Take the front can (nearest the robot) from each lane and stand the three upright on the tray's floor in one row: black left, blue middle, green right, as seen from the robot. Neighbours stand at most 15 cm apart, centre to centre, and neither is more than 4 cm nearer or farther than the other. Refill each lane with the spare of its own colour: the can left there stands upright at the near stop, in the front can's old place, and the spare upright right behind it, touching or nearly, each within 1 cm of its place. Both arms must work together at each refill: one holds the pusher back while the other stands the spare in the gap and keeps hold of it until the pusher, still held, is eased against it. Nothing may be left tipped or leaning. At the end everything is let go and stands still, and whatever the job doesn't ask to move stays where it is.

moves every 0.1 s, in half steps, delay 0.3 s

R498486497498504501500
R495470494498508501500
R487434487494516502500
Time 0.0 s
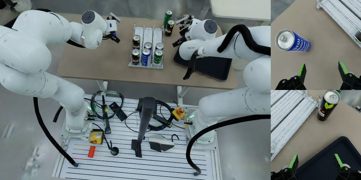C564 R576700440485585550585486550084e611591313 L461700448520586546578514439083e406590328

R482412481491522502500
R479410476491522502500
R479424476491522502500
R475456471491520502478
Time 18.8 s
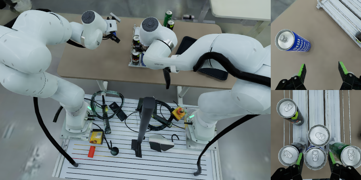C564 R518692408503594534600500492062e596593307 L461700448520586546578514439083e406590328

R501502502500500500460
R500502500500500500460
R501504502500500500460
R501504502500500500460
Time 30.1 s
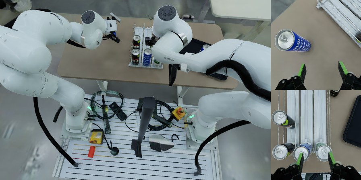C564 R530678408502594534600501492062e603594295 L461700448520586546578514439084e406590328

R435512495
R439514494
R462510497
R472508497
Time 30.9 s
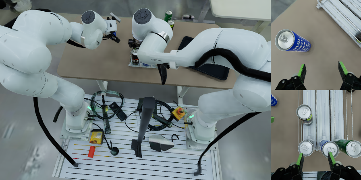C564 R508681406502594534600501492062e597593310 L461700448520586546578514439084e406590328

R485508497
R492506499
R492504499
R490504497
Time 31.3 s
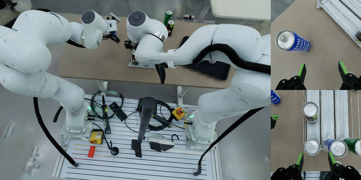C564 R503683406502594534600501492062e596593315 L461700448520586546578514439084e406590328

R486508496
R490508497
R496504498
hold
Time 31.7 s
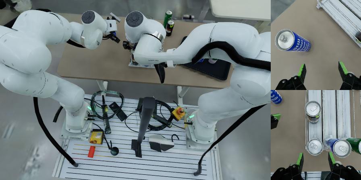C564 R501683406502594534600501492062e595593318 L461700448520586546578514439084e406590328

hold
R502502496
hold
hold
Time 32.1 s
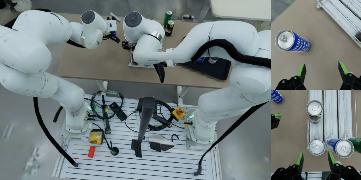C564 R500684406502594534600500492062e595593320 L461700448520586546578514439084e406590328

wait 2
R503514508
R505528516
R504546525
R501556527
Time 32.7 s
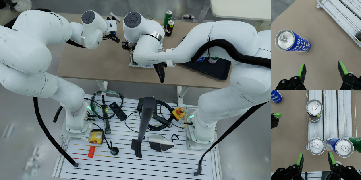C564 R500684406503594534600500492062e595593321 L461700448520586546578514439084e406590328

R498546517
R496532508
R498510501
R499504498
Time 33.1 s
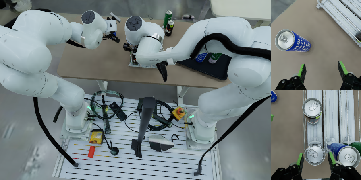C564 R501693410503594534600500492062e595593327 L461700448520586546578514439084e406590328

R497502500500500500460
R497502500500500500460
R497502500500500500460
R499502498498500501460
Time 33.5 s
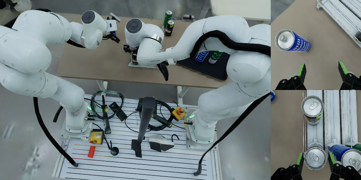C564 R501696411503594534600500492060e595594330 L461700448520586546578514439084e406590328

R500504500498500501460
R499504498498500501460
R499486498
R499470498
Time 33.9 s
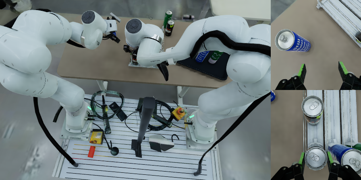C564 R501696411503594534600500492054e595594330 L461700448520586546578514439084e406590328

R499438498
R500418500
R497432492
R498458484
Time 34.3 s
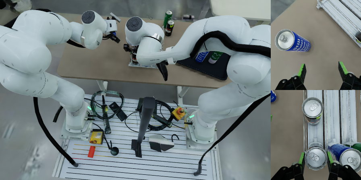C564 R501694410502594534600500492054e595594328 L461700448520586546578514439084e406590328

R496480463
R496482450
R496488447
R499490460
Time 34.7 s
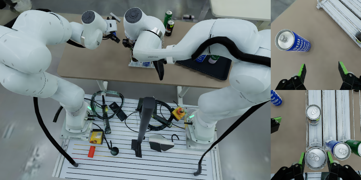C564 R501681408503594534600500491054e595593320 L461700448520586546578514439084e406590328

R500492474
R499490473
R497490474
R499492480
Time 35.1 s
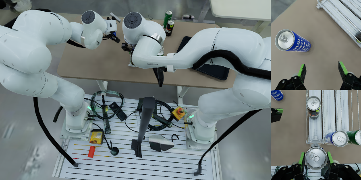C564 R500679399503594534600500491054e596593311 L461700448520586546578514439084e406590328

R500496487
R499490486
R498482481
R500484487
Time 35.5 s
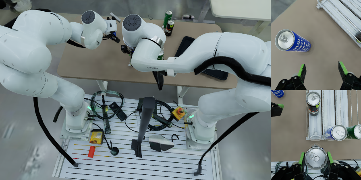C564 R500678394503594534600500492054e596593308 L461700448520586546578514439084e406590328

R499490496
hold
hold
hold
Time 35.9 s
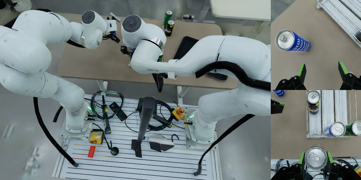C564 R500676391503594534600500491054e597593305 L461700448520586546578514439084e406590328

hold
hold
hold
hold
hold
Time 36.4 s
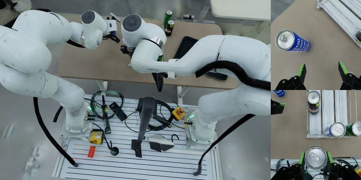C564 R499675392503594534600500492054e597593305 L461700448520586546578514439084e406590328

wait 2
R517500499
R533500497
R559498497
R569498494
R567500495
R567500495
R567500495
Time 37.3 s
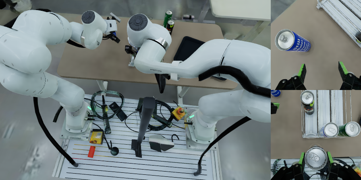C564 R507675391503594533600500492054e599594299 L461700448520586546578514439084e406590328

R573498496
R570500495
R570500495
R570500495
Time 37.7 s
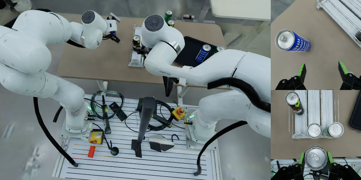C564 R521675390503594533600500492054e606596288 L461700448520586546578514439084e406590328

R570500495
R572500497
R571500500
R571502505
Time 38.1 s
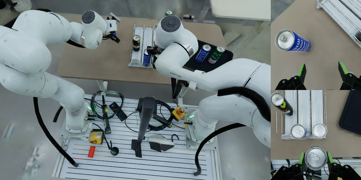C564 R535675390503594534600500492054e612600279 L461700448520586546578514439084e406590328

R570506511
R567506513
R564508523
R563510531
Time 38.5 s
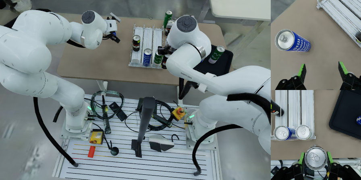C564 R549675390502594533600500492054e618604272 L461700448520586546578514439084e406590328

R564512536
R560512540
R554514542
R553516545
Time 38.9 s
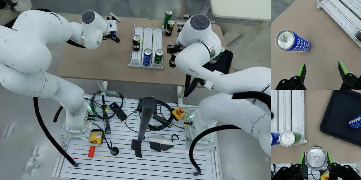C564 R562677395502594533600500492054e619606269 L461700448520586546578514439084e406590328

R553518547
R553514547
R552514546
R553516547
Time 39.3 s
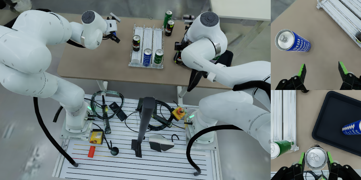C564 R573680403502594533600501492054e618604272 L461700448520586546578514439084e406590328

R553518547
R549516545
R540526537
R530530528
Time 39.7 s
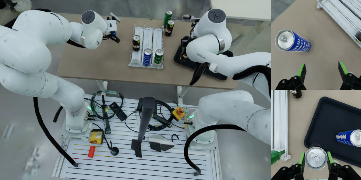C564 R584683412502594533600501492054e615601278 L461700448520586546578514439084e406590328

R525532521
R514516514
R506514508
R505518503
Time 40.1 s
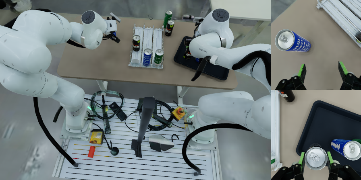C564 R592689419502594533600501492054e614597285 L461700448520586546578514439084e406590328

R507524505
R508520507
R505514506
R502514503
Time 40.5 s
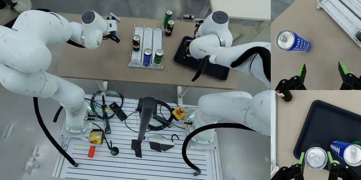C564 R593693420502594533600501492054e613596288 L461700448520586546578514439084e406590328

R501514502
R503514500
R503510500
R501504502
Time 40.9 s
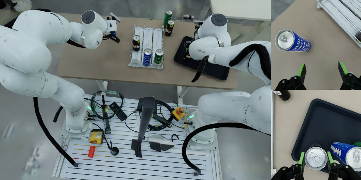C564 R594696421502594533600501492054e613595290 L461700448520586546578514439084e406590328

hold
hold
hold
hold
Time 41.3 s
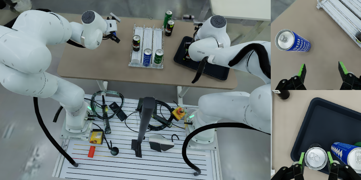C564 R594698421502594533600501492054e612595291 L461700448520586546578514439084e406590328

R501500502502500499514
R501500502502500499509
R502500499500500500509
hold
R501486494
R500470490
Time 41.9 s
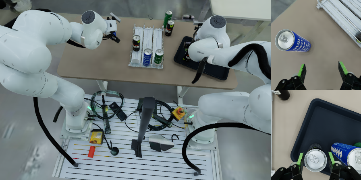C564 R594697421503594534600500492062e612595291 L461700448520586546578514439084e406590328

R498452484
R495448481
R483442491498492501500
R470438498497484500500
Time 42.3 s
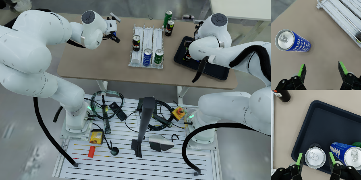C564 R594693421503594534600500492062e613596288 L461700448520586546578514439084e406590328

R460448504498482501500
R460460504498484501500
R452480507498482501508
R442486510497482500508
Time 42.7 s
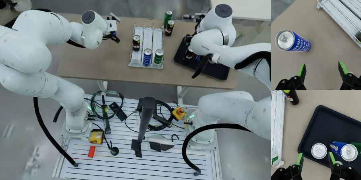C564 R589681420501594535600500499062e615598284 L461700448520586546578514439084e406590328

R432498514498482501506
R429502513498482501500
R433506512498482501500
R433504515498482501500
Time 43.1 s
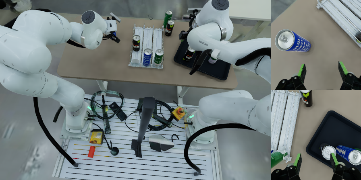C564 R579676422497594534599499512071e616596287 L461700448520586546578514439084e406590328

R431504516500482500500
R433504515500482500500
R432504514498484501500
R432504514498482501500
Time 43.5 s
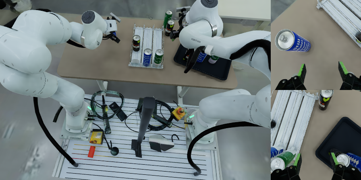C564 R565677425492594533597500525071e615594295 L461700448520586546578514439084e406590328

R432504514498482501500
R432504514498484501500
R433502515498482501500
R433504515500482500500
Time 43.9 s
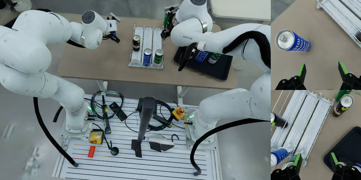C564 R551677428488594532593500537071e612592304 L461700448520586546578514439084e406590328

R433506515500482500500
R432506514500482500500
R434504514498484501500
R433508515498484501500
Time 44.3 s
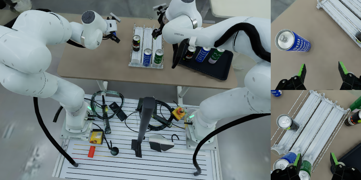C564 R537678431484594530587500549071e609591313 L461700448520586546578514439084e406590328

R434512514498482501500
R437514511500484500500
R463508509500490500500
R472508507500492500500
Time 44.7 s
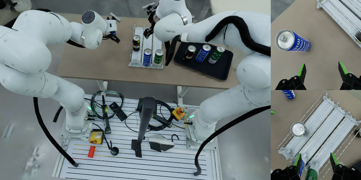C564 R523679434480594528581500559071e604591322 L461700448520586546578514439084e406590328

R472510504499492498500
R468514505497492500500
R475510507500492500500
R485506504500494500500
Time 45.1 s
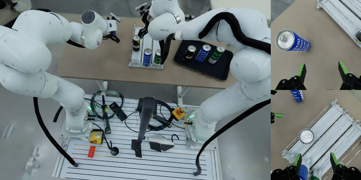C564 R515681436478594526576500565071e601593328 L461700448520586546578514439084e406590328

R484506500
R490504500
R491504502500496500500
R490504500
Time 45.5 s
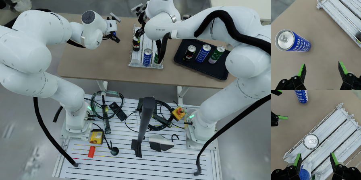C564 R510683437477594525573500568071e599593332 L461700448520586546578514439084e406590328

R486508501500496500500
R487506503
R496504501
hold
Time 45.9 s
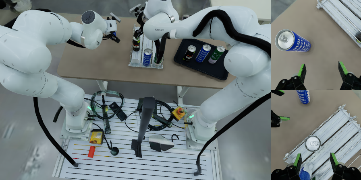C564 R508684437476594525571500570071e598594333 L461700448520586546578514439084e406590328

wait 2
R494510502
R487520506
R477538513
R474548518
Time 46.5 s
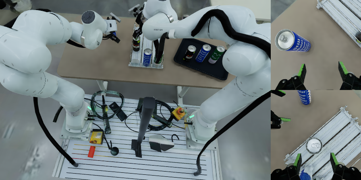C564 R507684438476594524571500571071e597594334 L461700448520586546578514439084e406590328

R481548515
R489544509
R497530502
R498524501
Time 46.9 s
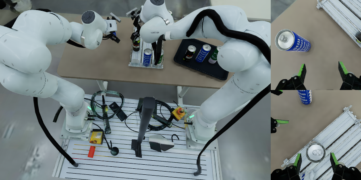C564 R503692440476594524571500571071e594596340 L461700448520586546578514439084e406590328

R498512501
R498504501
R498500501500498500460
R501500502500498500460
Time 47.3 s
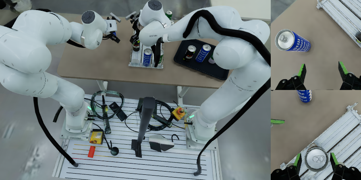C564 R502698440476594524571500571071e592598343 L461700448520586546578514439084e406590328

R501502502500500500460
R500502500498500501460
R500502500498500501460
R500502500500500500460
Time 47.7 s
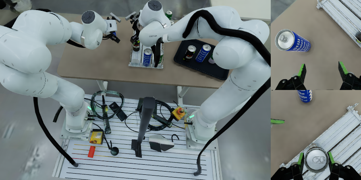C564 R502698441476594524570500571056e592598343 L461700448520586546578514439084e406590328

R500490500500500500460
R500476500
R500442497
R502418496
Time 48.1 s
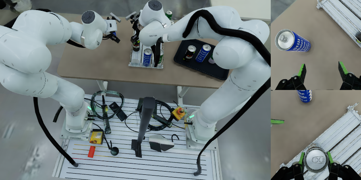C564 R502698441476594524570500571054e592598343 L461700448520586546578514439084e406590328

R504418489
R506436485
R504462486
R503472490
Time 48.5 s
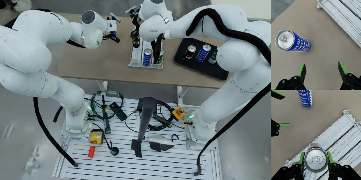C564 R502687440476594525571500571054e594596339 L461700448520586546578514439084e406590328

R502488496
R500494500
hold
hold
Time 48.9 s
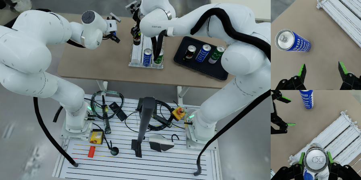C564 R503679438476594524571500571054e596595335 L461700448520586546578514439084e406590328

R499498483
R497498467
R497498441
R495496430
R495498430
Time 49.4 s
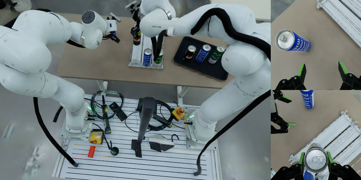C564 R502679436476594524570500571054e597594334 L461700448520586546578514439084e406590328

R496498431
R496498431
R496498427
R496498427
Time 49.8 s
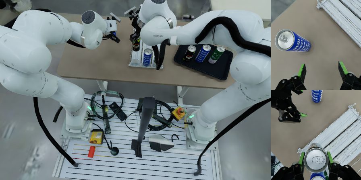C564 R501679423476594524570500571054e600592326 L461700448520586546578514439084e406590328

R495500430
R496500431
R495510433
R496522434
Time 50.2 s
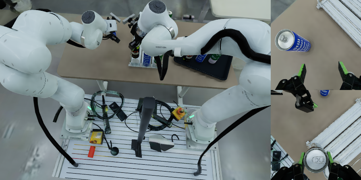C564 R500679408476594524570500571054e603591317 L461700448520586546578514439084e406590328

R497520461
R500524487
R502532503
R500530510
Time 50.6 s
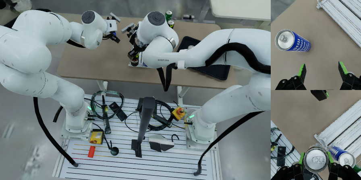C564 R499681396476594524570500571054e606591311 L461700448520586546578514439084e406590328

R499514521
R500494536
R503498539
R502500542
